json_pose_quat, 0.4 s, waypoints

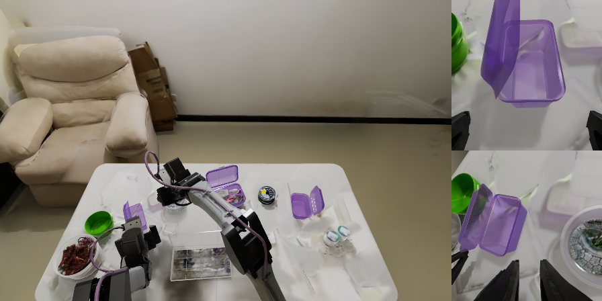R 410 223 148, 19 65 -73, 64 -65 -41, 16. L 312 309 61, 76 36 -55, 42 -91 -1, 89. Camera -55 -18 911, 68 0 -73, 0 -100 0
{"right": {"position": [0.410, 0.223, 0.148], "rotation": [0.301, -0.883, -0.294, -0.210], "gripper": 0.016}, "left": {"position": [0.312, 0.309, 0.061], "rotation": [0.106, -0.859, -0.188, -0.464], "gripper": 0.089}}

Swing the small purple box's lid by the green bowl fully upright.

{"right": {"position": [0.426, 0.271, 0.127], "rotation": [0.363, -0.841, -0.325, -0.234], "gripper": 0.000}, "left": {"position": [0.308, 0.307, 0.058], "rotation": [0.104, -0.859, -0.185, -0.466], "gripper": 0.090}}
